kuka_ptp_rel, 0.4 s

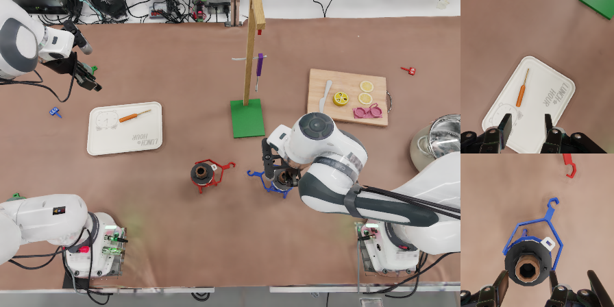R joints 25 -21 41 -151 17 135 -40, 171 -152 180, 2 0 -100, 100 7 2, 50. L joints 8 -26 -10 -141 -20 121 62, 432 466 310, 11 -24 -97, -79 -60 6, 40. Camera -92 24 1045, 36 1 -93, 0 -100 -1

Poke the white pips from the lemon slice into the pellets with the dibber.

R: PTP_REL {A1 -1.01, A2 3.23, A3 -1.98, A4 1.44, A5 -0.85, A6 1.20, A7 -3.28}
R: GRIP(78.1)
L: PTP_REL {A1 -1.60, A2 4.17, A3 4.69, A4 -4.08, A5 -6.88, A6 7.65, A7 12.67}
L: GRIP(40.0)
